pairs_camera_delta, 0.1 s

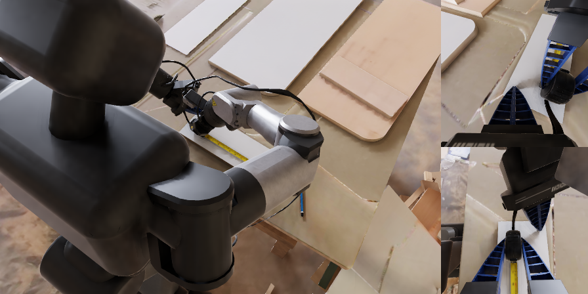R -77 -71 1097, -43 16 89, 58 -71 40, 31. L -73 -124 1156, 71 47 53, -19 85 -50, 0. Camera 959, -1 -51 -86

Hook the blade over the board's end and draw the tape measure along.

R: position x=-1 y=-1 z=+0 rotation rx=-0.1 ry=-0.1 rz=+0.2 grip=-31 | L: position x=-3 y=+4 z=+3 rotation rx=-0.2 ry=-0.5 rz=+0.5
